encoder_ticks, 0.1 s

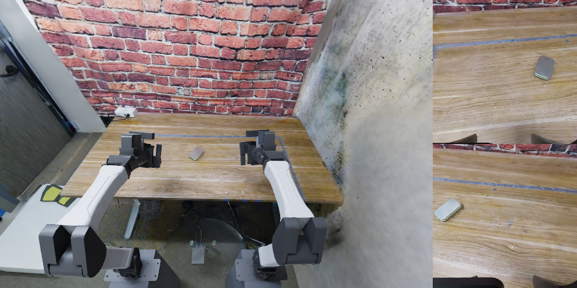R joints 1 83 76 -34 -8 -4, 391 -224 205, 75 15 -65, 17 -99 -3, 74. L joints -2 78 70 -31 3 2, 377 227 197, 77 -9 -63, -11 -99 0, 72. Camera -122 -43 828, 70 -3 -71, -1 -100 4
2054,2989,2914,1656,1955,1999,74,2023,2939,2840,1699,2087,2075,72

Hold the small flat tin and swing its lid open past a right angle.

2069,3081,2949,1718,1867,1937,74,2000,3000,2787,1805,2123,2098,72
